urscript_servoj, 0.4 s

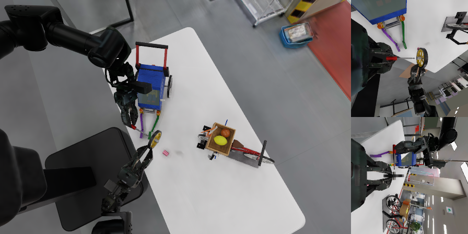R joints -17 -58 79 -111 -25 -22 -35, 365 -71 139, 82 55 -16, 57 -81 13, 12. L joints -53 47 -62 -100 69 67 -35, 331 63 123, -26 -68 -68, -68 -37 63, 16. Camera 449 -166 899, 10 22 -97, 91 -42 0
servoj([-0.3024, -1.0185, 1.3763, -1.9408, -0.4300, -0.3784, -0.6169]) # right
rq_move(222) # right
servoj([-0.9172, 0.8248, -1.0819, -1.7422, 1.1998, 1.1736, -0.6073]) # left
rq_move(212) # left

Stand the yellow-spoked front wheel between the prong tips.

servoj([-0.2591, -1.1212, 1.3987, -1.9872, -0.4041, -0.4423, -0.6203]) # right
rq_move(255) # right
servoj([-0.9043, 0.9499, -1.0781, -1.8068, 1.1756, 1.1379, -0.6571]) # left
rq_move(255) # left
